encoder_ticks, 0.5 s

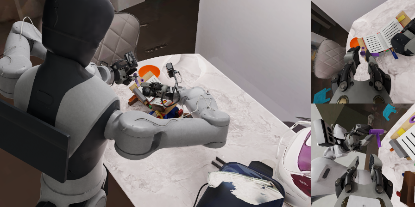R joints -10 -49 -12 -74 63 -42 51, 410 -17 241, -13 99 -5, 37 0 -93, 32. L joints 2 -47 18 -125 41 55 -36, 457 59 241, 84 -29 -46, -49 -77 -41, 14. Camera -613 -669 1398, 60 35 -72, 50 -87 0
1935,1491,1907,1202,2767,1572,2629,32,2073,1512,2252,630,2515,2669,1642,14

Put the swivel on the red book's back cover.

1926,1503,1920,1256,2916,1695,2699,33,2156,1353,2193,817,2669,2690,1501,0
